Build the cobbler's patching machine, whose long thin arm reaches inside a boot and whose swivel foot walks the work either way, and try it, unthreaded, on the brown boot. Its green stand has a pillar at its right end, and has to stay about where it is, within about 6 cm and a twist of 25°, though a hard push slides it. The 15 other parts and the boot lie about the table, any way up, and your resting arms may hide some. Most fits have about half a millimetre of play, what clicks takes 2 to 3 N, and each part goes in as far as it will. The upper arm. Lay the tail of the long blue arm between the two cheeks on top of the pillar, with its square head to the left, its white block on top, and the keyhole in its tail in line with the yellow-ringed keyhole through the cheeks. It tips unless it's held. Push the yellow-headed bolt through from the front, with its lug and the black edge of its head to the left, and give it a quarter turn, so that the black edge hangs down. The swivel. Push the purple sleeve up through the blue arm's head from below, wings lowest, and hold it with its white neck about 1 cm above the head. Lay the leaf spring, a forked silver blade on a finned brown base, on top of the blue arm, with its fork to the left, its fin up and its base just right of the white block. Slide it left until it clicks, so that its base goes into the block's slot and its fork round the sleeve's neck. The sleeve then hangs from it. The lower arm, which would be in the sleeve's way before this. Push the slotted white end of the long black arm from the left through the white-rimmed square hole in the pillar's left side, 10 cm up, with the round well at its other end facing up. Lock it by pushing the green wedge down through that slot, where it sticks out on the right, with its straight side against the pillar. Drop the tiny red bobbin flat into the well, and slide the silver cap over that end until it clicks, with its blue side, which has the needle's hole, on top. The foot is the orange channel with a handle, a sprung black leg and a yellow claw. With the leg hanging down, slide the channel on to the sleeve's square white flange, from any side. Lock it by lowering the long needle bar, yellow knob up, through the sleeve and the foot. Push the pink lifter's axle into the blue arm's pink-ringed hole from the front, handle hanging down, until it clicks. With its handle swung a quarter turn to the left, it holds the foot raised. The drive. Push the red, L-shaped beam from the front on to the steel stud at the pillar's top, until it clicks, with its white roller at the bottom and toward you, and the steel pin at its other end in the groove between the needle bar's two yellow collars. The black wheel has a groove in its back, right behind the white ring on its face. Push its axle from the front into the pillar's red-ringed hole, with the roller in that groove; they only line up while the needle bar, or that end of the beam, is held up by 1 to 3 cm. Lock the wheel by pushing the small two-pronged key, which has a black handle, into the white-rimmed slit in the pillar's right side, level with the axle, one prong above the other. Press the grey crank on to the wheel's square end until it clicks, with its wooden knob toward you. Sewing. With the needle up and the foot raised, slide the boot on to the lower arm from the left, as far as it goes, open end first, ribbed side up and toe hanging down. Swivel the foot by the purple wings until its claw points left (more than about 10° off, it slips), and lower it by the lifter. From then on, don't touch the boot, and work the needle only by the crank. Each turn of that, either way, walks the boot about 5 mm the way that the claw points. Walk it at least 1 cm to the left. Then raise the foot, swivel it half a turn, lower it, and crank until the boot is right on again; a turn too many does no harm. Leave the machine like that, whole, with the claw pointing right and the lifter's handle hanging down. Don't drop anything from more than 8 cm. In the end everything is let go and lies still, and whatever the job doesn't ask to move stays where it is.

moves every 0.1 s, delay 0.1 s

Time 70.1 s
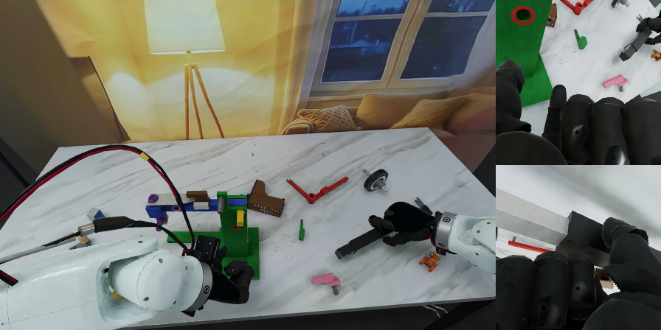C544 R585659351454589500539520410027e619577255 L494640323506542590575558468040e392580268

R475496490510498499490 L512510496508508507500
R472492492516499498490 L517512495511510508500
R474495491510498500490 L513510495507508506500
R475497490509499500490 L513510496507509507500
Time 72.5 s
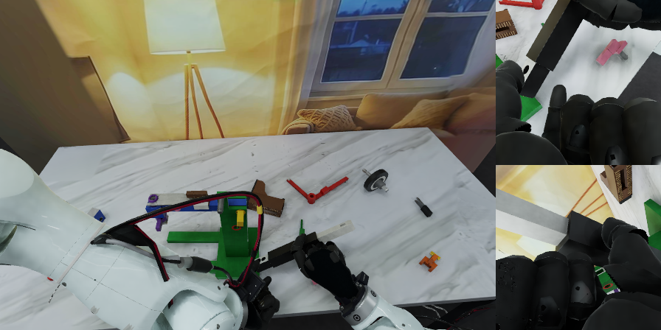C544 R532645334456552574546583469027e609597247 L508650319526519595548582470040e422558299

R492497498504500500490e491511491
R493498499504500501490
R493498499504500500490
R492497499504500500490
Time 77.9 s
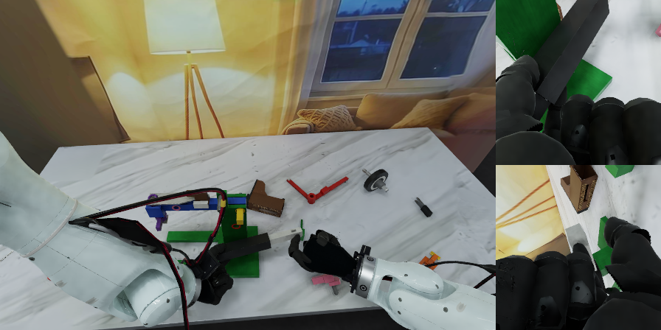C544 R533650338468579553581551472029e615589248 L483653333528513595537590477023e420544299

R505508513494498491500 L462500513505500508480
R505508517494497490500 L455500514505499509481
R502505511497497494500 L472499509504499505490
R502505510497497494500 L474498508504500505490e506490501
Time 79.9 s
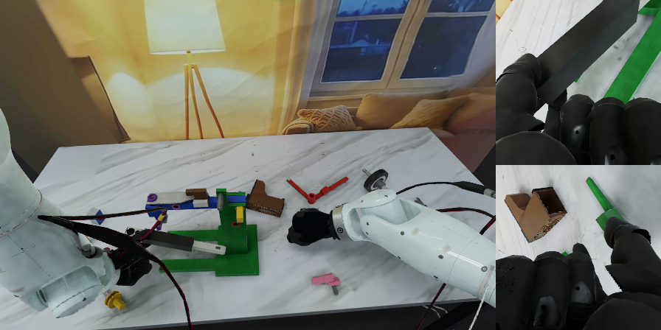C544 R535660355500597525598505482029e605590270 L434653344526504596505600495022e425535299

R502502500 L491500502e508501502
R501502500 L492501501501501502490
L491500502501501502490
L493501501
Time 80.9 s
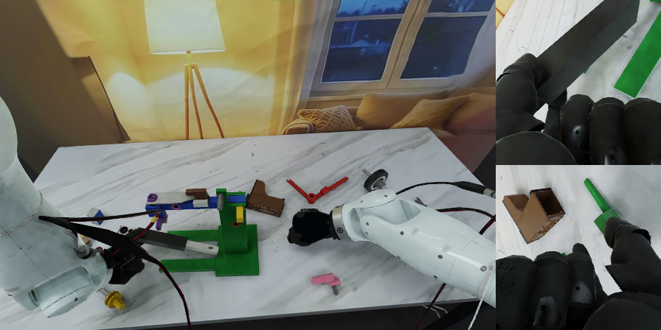C544 R535661355501597525598504482029e605590270 L430653344526505597505600493022e425535299

L498498504494492486490
L498497505494492486490
L502497505496494490490
L505497504499497495490
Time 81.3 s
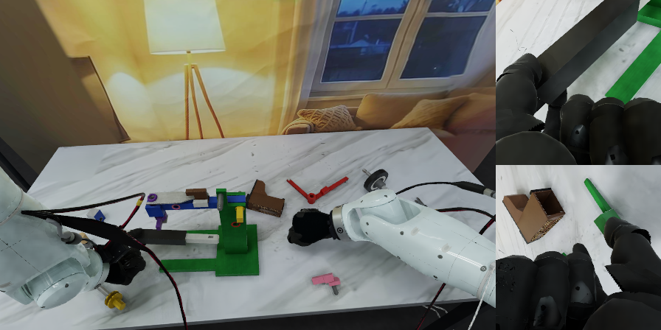C544 R535661355501597525598504482029e605590270 L429653344518509598523597487022e421534298

L508498502499498496490
L505499501
L502499501
hold
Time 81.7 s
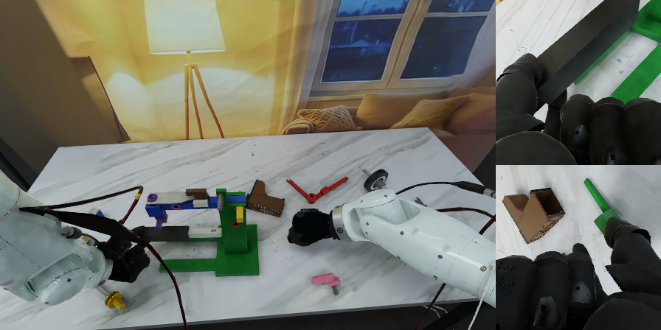C544 R535661355501597525598504482029e605590270 L431652345516509598528595487022e420533297

hold
L503500500
L506500500
L508500500
L508500500
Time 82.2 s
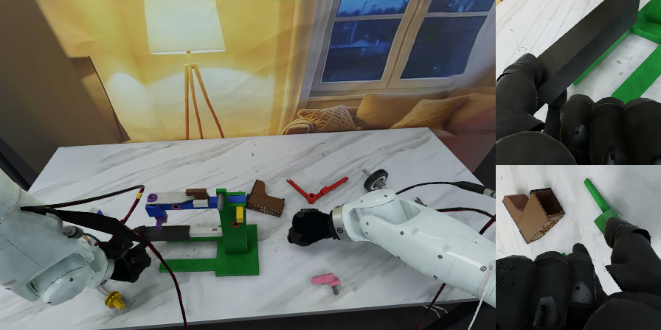C544 R535661355501597525598504482029e605590270 L432652345515509598528595487022e420533297

L505501500
L503500500
hold
hold
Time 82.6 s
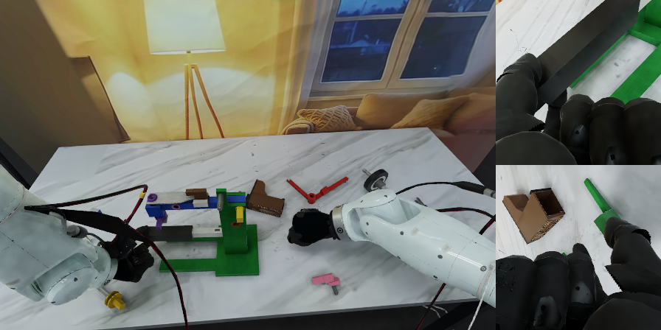C544 R535661355501597525598504482029e605590270 L434652345515509598528595487022e421533298

hold
L510500500
L519500500
L525500499
L525501498
L525501498
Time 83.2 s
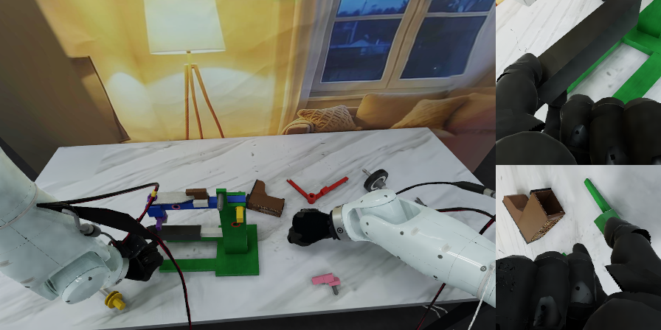C544 R535661355501597525598504482029e605590270 L440652346515509598528595487022e423533298

L523501498
L518500498
L517500498
L516500499
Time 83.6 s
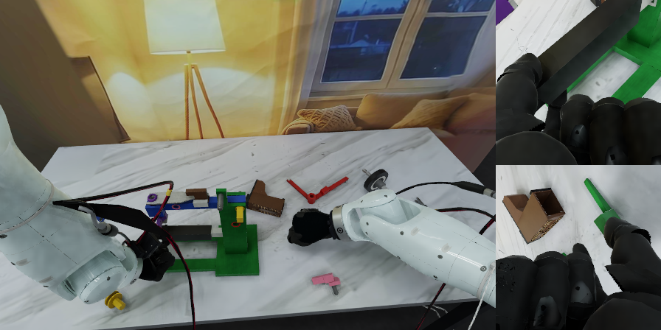C544 R535661355501597525598504482029e605590270 L446652346514509599527595487021e426533299

L517500499
L514500499
L513500499
L509500499
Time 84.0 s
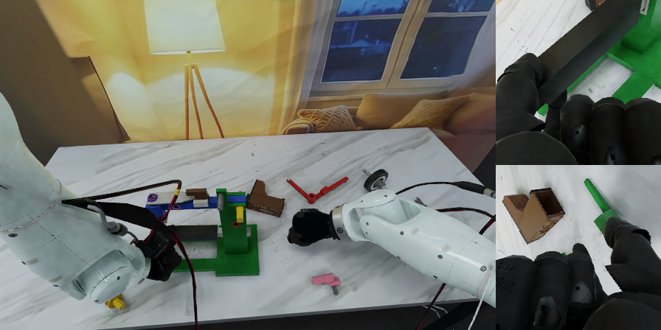C544 R535661355501597525598504482029e605590270 L450653346515509598527595487021e428534300

L509500499
L510500499
L510500499
L506500499
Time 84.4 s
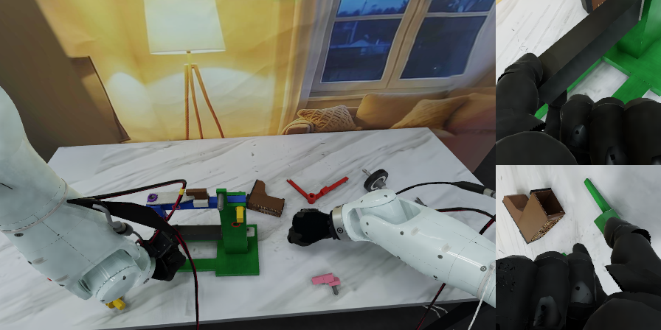C544 R535661355501597525598504482029e605590270 L453653346515509598527595487021e429534300

L504500499
L503500499
L503500499
L503500499
L503500499
L502500499
hold
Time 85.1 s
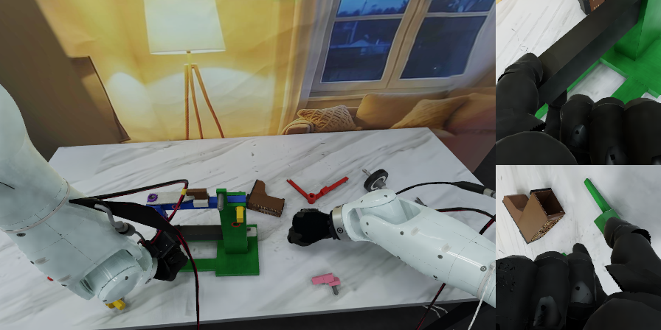C544 R535661355501597525598504482029e604590270 L454653346515509598528595487021e429534300

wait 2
R501509502502501500500 L501500500500500500514
R501517505503502500500 L500500500500500500514
R501521502 L503499498500500500524
R501519502 L503498498500499501514
R501516503 L499497485500499501507
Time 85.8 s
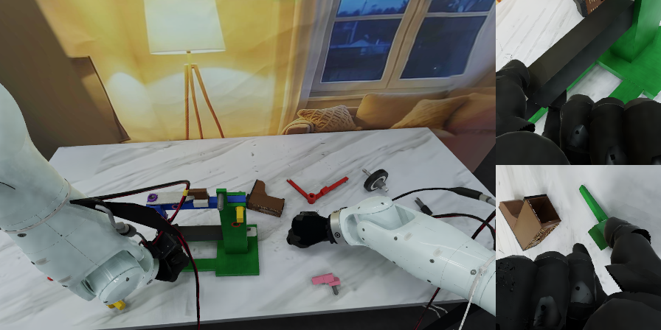C544 R536667357501596528598505480029e602592271 L456652345516509598528595487040e429533300

R500515503 L492497472
R499510500500501500488 L482496467499501506490
R499507497500501500488 L475494469500504512490
R499504496 L480494482500503510495
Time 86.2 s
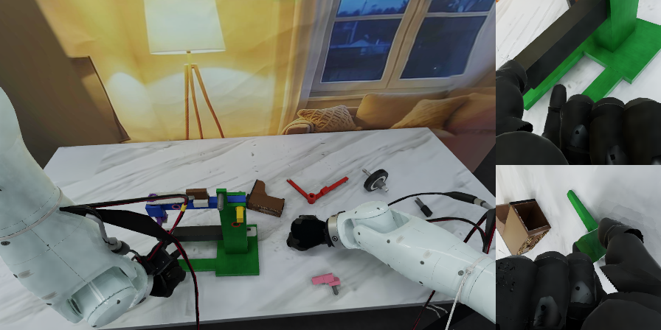C544 R536672357502596528598504480020e600594271 L454650335518509598523596487035e429531300

R498502497500500500495 L479494484500504511500
R498501498500499500494 L474490483501506516500
R499501498500499500488 L469489479501507519500
R499501499500500500491 L469488480501508519500
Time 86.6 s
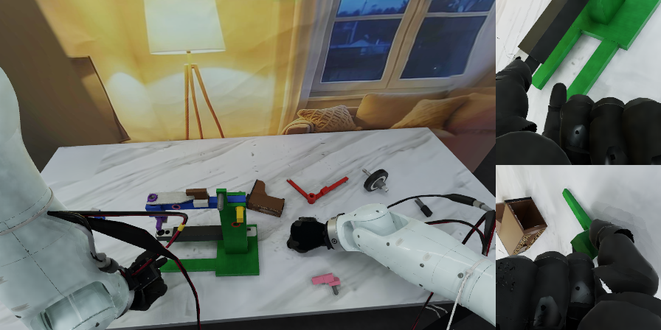C544 R535672356502596528598504480012e600594271 L447647327525512596505599486033e433526299

R500486499500500500491 L469489481501507519500
R499471499499500501491 L470488481501506518500
R501474502 L480492487500504512500
R497476503497505504491 L478492487500504513500
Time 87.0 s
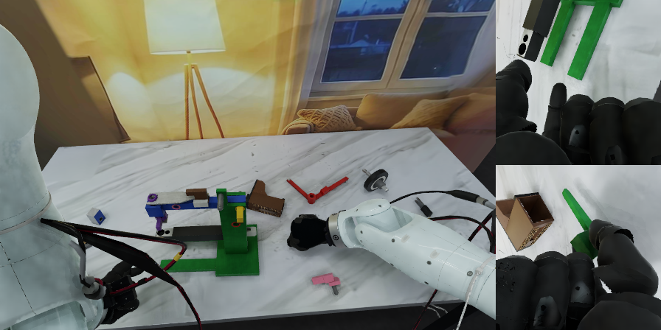C544 R535665356501596527598505480012e602592270 L437642319533519593480597487033e442522298

R494476500492509508491 L474490485501506516500
R491478501490511511491 L470488480501507519500
R493485501489512511491 L469488480502507519500e530508500
R491489500489512511491 L469490480501508519500e529514501
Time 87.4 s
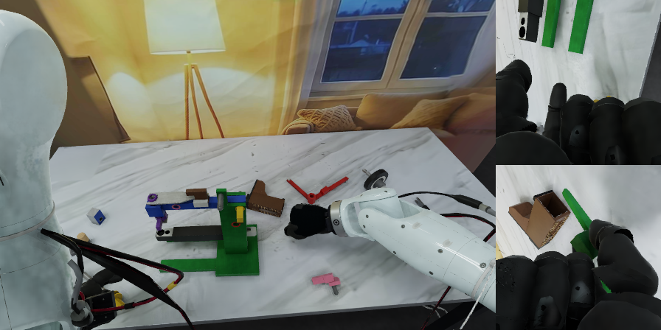C544 R532658356492599512592512464012e603593269 L429638312537525589457590492033e450523298

R490489500489511511491 L469493481500508519500
R491489499489511511491 L467495485501507519500
R491488500489512511491 L466498487501507519500
R491489500489512511491 L464503491501507519500
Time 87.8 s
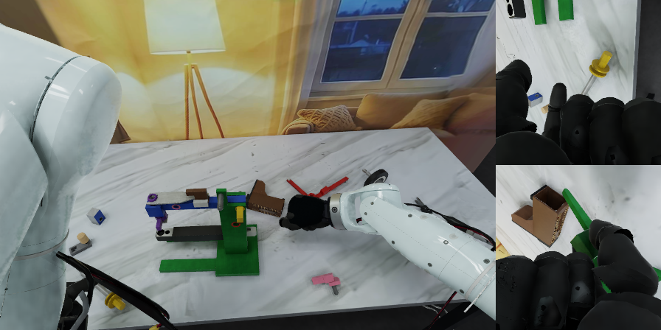C544 R529654355478597498582517446012e601596268 L418635305540534585436577499033e461533299

R490489500489512512491 L465507493500510520500
R491490500489511511491 L465512499500510519500
R491490499490511510491e499502498 L465516503500509518500
R494492500494507507491e501499500 L475512505500506512500
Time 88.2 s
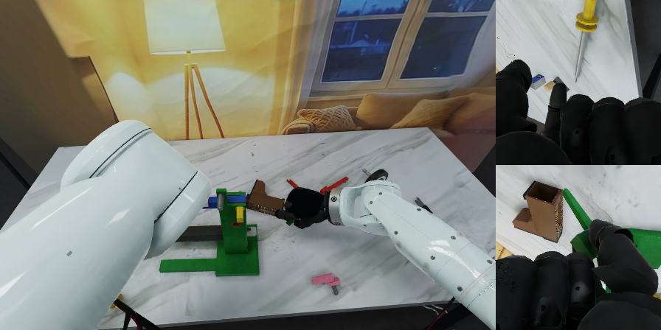C544 R524649355461591487569519430012e599598266 L405640304540544580420559508033e474555297

R496495499494506505491 L477514507500505511500
R496494500493507506491 L472515512502505512500
R494492500493508508491 L471518514502506513500
R494492500493508508491 L469519513501506513500
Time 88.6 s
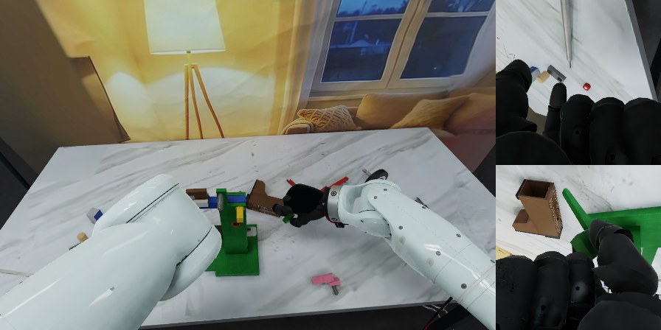C544 R523648355454587482562517423012e599599266 L397645307539549578414549513033e474569293

R494492500492508507491 L469520514501506513500
R494492500493508507491 L469519514502506513500
R494492500493508508491 L470519514502506512500
R494493499492508508491 L469519513501506512500e488543475
